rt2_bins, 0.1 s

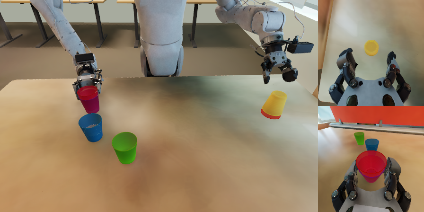R 364 -281 91, 95 31 -6, 31 -95 1, 77. L 353 459 137, 70 10 -71, 15 -99 0, 92. Camera 972 -17 509, -78 2 -62, 2 100 1

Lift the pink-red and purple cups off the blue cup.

0 128 128 128 128 128 128 117 128 128 128 128 128 128 59
